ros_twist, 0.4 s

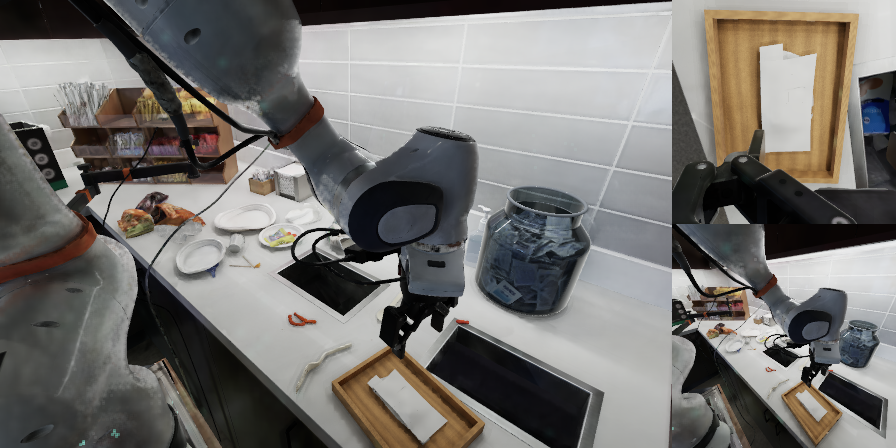R 392 -157 138, 0 0 -100, 99 -14 0, 88. Camera 35 -351 579, 59 64 -49, 72 -69 -2

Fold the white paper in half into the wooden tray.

finished: true
